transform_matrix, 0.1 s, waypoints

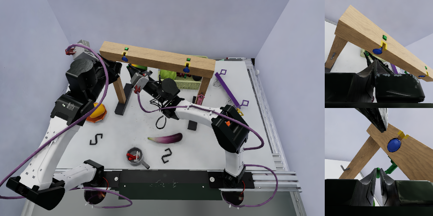R 375 149 341, 48 80 36, 50 -59 63, 9. L 323 176 414, 97 -20 -14, -7 -77 63, 0. Camera -172 21 944, 51 -1 -86, 0 -100 1
right matrix: -0.721 0.500 0.480 0.375 0.123 -0.590 0.798 0.149 0.682 0.634 0.364 0.341; gripper: 0.009
left matrix: 0.234 -0.068 0.970 0.323 0.604 -0.771 -0.200 0.176 0.762 0.633 -0.139 0.414; gripper: 0.000

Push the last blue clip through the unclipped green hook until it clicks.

right matrix: -0.721 0.499 0.481 0.376 0.123 -0.590 0.798 0.149 0.682 0.634 0.364 0.339; gripper: 0.021
left matrix: 0.256 -0.063 0.965 0.322 0.595 -0.776 -0.208 0.174 0.762 0.627 -0.161 0.409
